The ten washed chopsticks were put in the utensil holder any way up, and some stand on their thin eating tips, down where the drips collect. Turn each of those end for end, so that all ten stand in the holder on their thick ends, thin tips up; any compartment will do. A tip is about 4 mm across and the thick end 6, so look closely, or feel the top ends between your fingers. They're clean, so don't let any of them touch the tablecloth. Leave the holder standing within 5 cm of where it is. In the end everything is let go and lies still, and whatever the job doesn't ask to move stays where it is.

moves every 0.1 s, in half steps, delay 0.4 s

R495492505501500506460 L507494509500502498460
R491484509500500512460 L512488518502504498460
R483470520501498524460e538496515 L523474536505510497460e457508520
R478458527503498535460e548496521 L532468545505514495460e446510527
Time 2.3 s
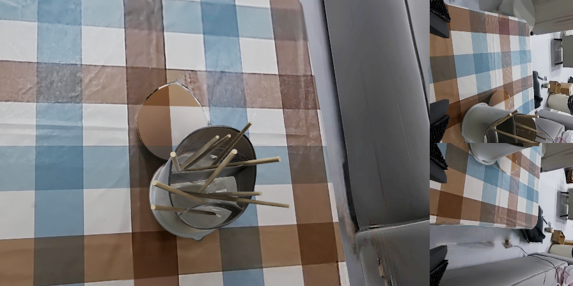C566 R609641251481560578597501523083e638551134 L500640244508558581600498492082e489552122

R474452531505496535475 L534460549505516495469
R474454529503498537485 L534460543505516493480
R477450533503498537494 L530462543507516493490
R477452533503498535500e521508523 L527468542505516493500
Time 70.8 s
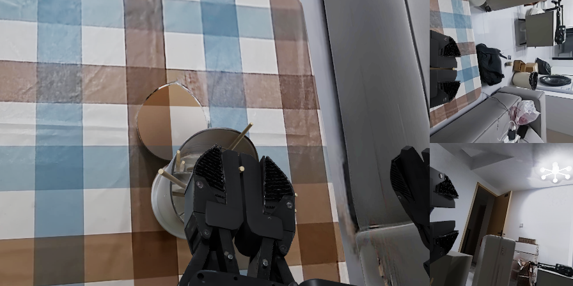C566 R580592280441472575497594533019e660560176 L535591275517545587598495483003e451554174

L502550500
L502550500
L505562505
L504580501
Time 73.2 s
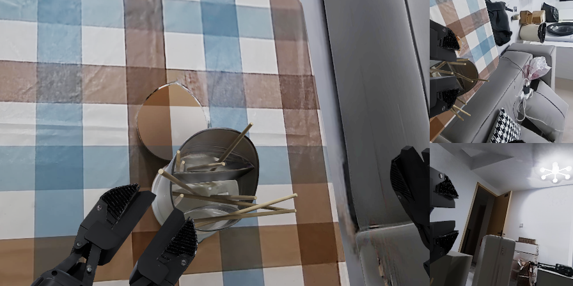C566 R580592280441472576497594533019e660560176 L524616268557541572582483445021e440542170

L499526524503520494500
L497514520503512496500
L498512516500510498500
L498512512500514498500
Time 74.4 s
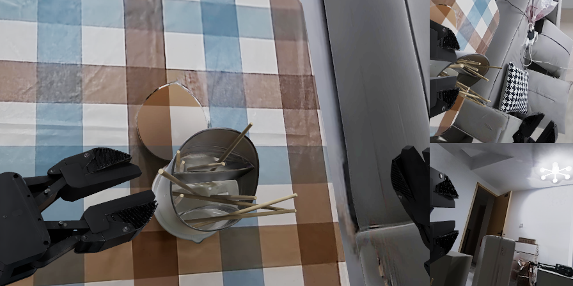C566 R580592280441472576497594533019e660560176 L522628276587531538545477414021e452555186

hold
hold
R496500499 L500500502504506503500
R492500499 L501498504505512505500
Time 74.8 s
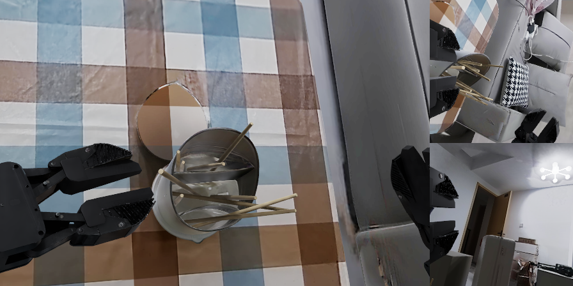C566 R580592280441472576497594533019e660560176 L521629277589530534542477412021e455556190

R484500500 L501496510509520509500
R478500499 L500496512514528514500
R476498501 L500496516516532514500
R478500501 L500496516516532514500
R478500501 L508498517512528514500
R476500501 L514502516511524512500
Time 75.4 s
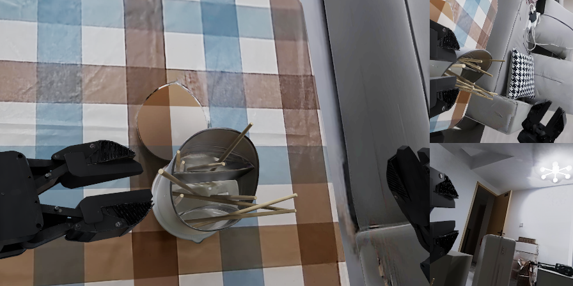C566 R578592280441472576498594533019e659561176 L522629277591533525531483407021e456556195

R478502501 L525506511507514505500
R478502499 L529512508
R482502500 L524512501
R484502500 L516508502
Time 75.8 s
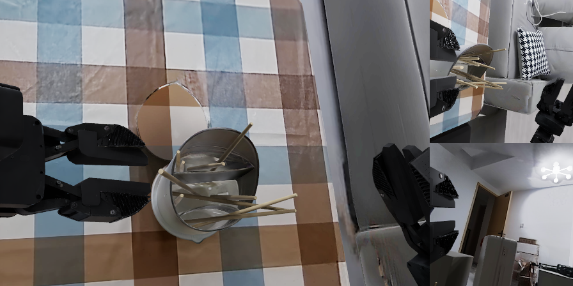C566 R574592280441472576497594533019e657562176 L523629279591541507510495401021e461556204

R488502502 L506504503500500502479
R490502501 L502502500500500502479
R494502499 L492482501502500500486
L480468499
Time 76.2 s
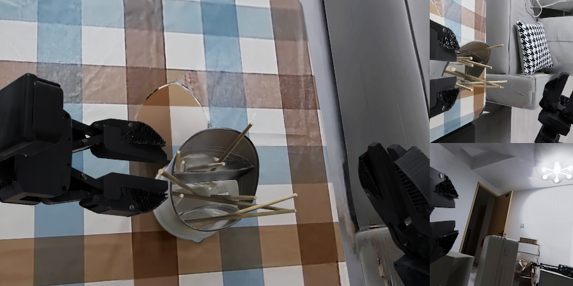C566 R570592280441472576497594533019e655564176 L528631280591542505506497400021e465557208

L470450500
L466440497
L462434499
L476460499
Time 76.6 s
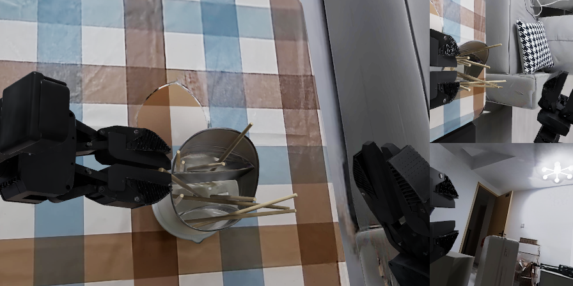C566 R569592280441472576497594533019e654564176 L527629280590543504506498400005e463556208

L476458499
L473446494
L462434499e461470472
L476456499e478484481
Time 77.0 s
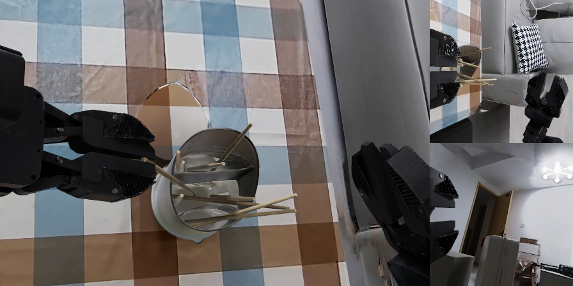C566 R568592280441472576497594533019e654564176 L521618279590543505506498400005e453550203

L476456499498498498496
L470444496
L464434501498496498496
L480460501
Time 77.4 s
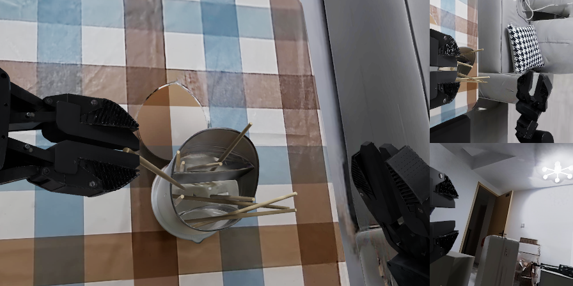C566 R568592280441472576497594533019e654564176 L515607279590543505506498400005e447545199

L492474501491494489496
L496472499481490479496
L499482504477484475496
L507494505478484473496
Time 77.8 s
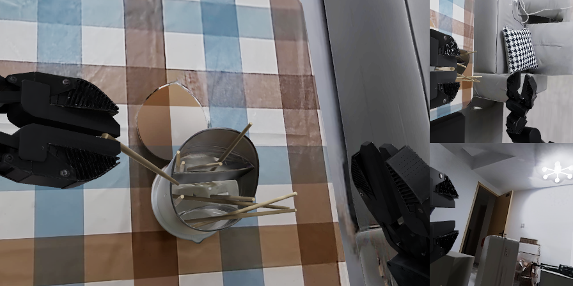C566 R568592280441472576497594533019e654564176 L510597278591541505508496400005e442540196

L512502502476484472496
L512498504476484472496
L509498505476484472496
L512500504476484472496
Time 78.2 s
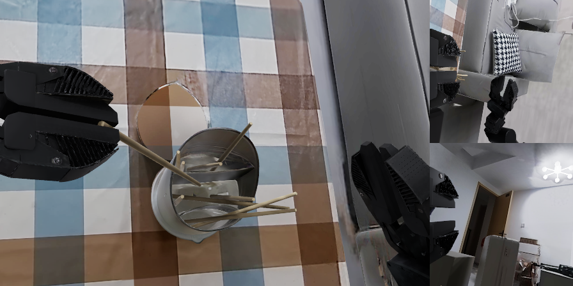C566 R568592280441472576497594533019e654564176 L510592279596526509515480403005e442541195

L512500504476484472496
L510500503476484472496
L510500503476484472496
L510500503476484472496
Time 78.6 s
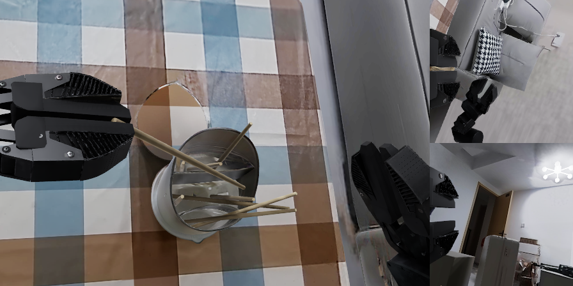C566 R568592280441472576497594533019e654564176 L512591280598510516519463409005e445545194

L511500506476484470496
L511500506476484472496e518526474
L512500504474484472496
L510496503476484470496
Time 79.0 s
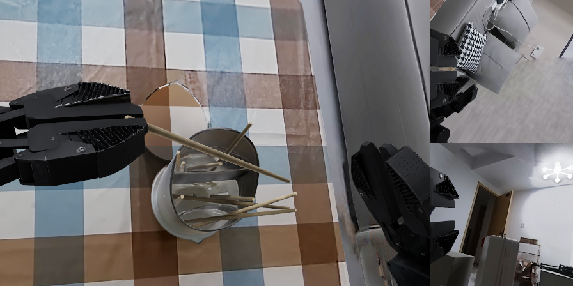C566 R568592280441472576497594533019e654564176 L515591281596494527519444419005e447549191

L512498502476484470496
L512498502476484472496
L510498501479488477496
L508498501485490480496
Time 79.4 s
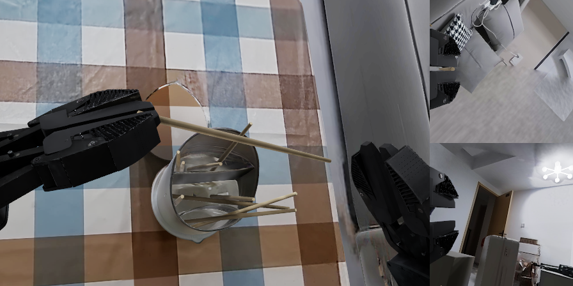C566 R568592280441472576497594533019e654564176 L517590282588479542513425435005e451554186

L506498501491494489496
L504500499
hold
hold
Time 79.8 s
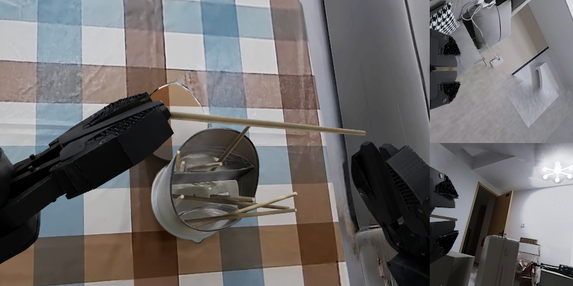C566 R568592280441472576497594533019e654564176 L519590283581472552506416446005e453556183

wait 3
R495498507500502502500
R488498513499504504500
R481492524
R475490533
R480488530
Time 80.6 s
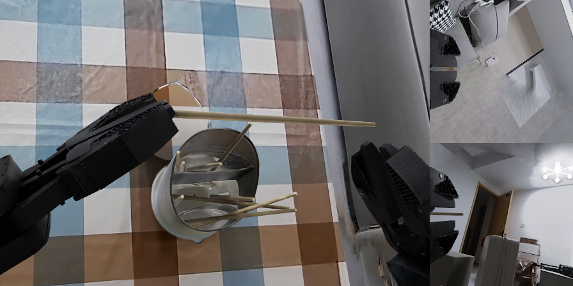C566 R568592281441472576497594533019e653565176 L519590283579471554504414449005e454557181

R485492518
R493498507500500500482
R498498502500500500482
R500502500500500500488
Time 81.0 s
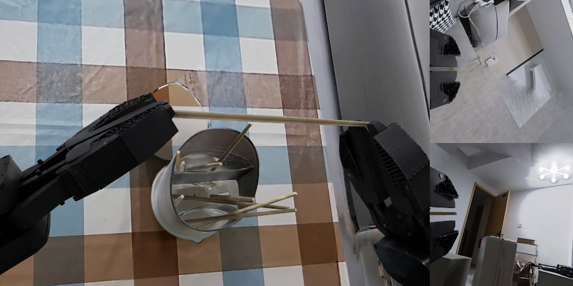C566 R564590286443471577496594533019e650567178 L519590283579471555504414449005e454557181

hold
hold
hold
L498500498500500500515
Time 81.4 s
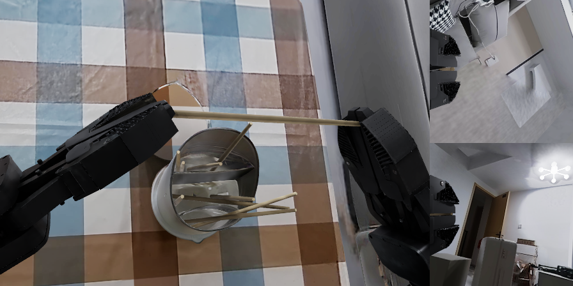C566 R563589287443471577496594533003e648568180 L519590283579471555504414449005e454557181

L496502497500500500515
L482506487500500500512
L467512477500500500505
R502496500503496490498 L459522472501498506500
R502492498508494483498 L459524472504498513500
R506484499513490476498 L477520479509498523500
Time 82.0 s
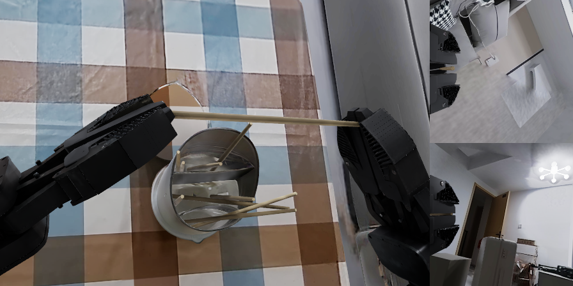C566 R563590287443471577496594533003e649567180 L518589282579471554504414448017e453556180

R506484499516488470498 L494518487512496532500
R508482501519488466498 L504512488514498532500
R506482501519488468498 L504512488511498534500
R506482499519488468498 L501512490511498534500
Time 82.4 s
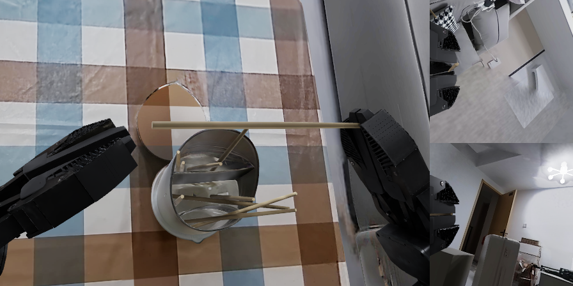C566 R563589287438474574504593537003e652566181 L512593277580475554510416446018e450554178

R508482499519488468498 L504512488513498534500
R508480501519488468498 L504514488513498534500
R506482501517488468498 L504512486513500534500
R506480499517488468498e534466515 L504512488513498534500
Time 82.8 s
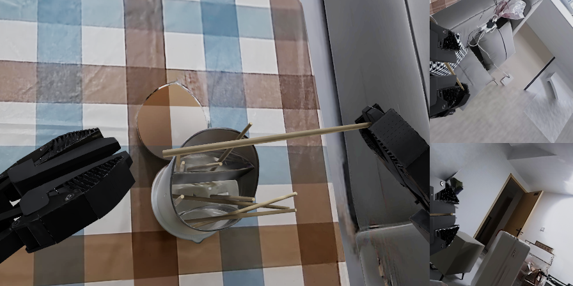C566 R565587287426481565522584549003e661560186 L512596275583491555531426440018e446549174

R506480499519488468498e532464515 L504512488514498532500e486480482
R508480499519488468498 L504512486514500532500
R506482499519488466498 L502512488513498534500
R506480499519488468498 L503510490513498534500
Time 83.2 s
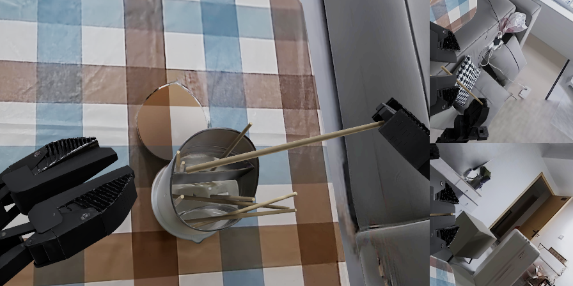C566 R566585286417493556536570562003e669553190 L512599274582507556549443434018e442544171

R504480499519488468498 L506510487511498534500
R506482499517488468498 L504510488512498532500
R504480499516488470498 L506510487512500530500
R502484500513492482498 L506508489507500519500
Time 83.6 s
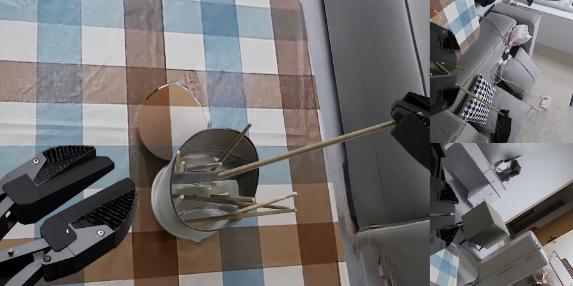C566 R568582286413509548546549574003e676543195 L512602272577523560564467431018e438538169

R500486498511492481498 L506508489507500519500
R505490497514490474498 L501512490508500527500
R502484498513492482498 L503508490505500519500
R500488500505496491498 L503504494505500509500
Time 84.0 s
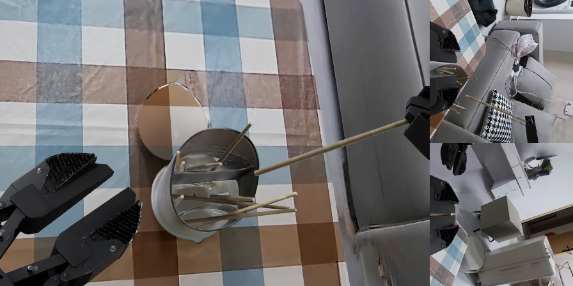C566 R570580286413522544548532581003e681536198 L513604270570533563570485430018e435533168

L503504496
R498496500 L502502498
hold
hold
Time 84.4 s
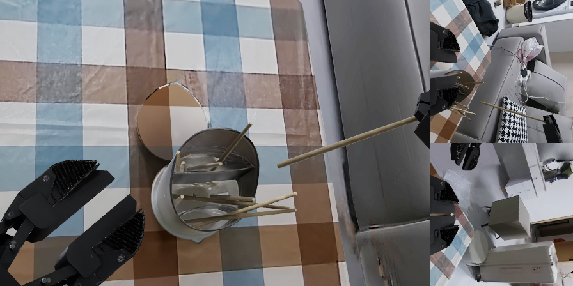C566 R571579286414531541548519586003e683531201 L513605269565539565571499430018e434531169

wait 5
R494518501
R489536505
R484558502
R484568500
R480572497
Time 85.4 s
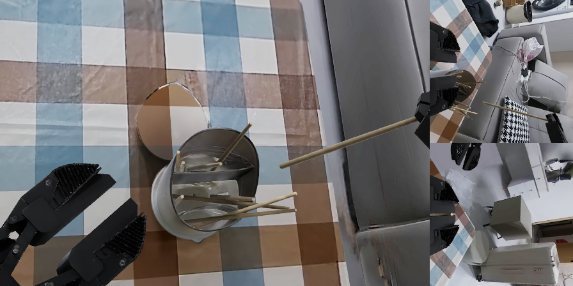C566 R570579286414531541547518586003e682531201 L513606269564539565571500430018e434531168

R490548499
R490548497
R486560498
R481576493
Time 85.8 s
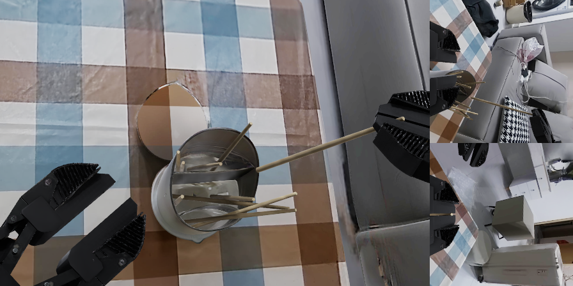C566 R566589286414531541547517586003e678540201 L513606269564539566571500430018e434531168

R488552496
R488550498e471534490
R484560500
R482576496
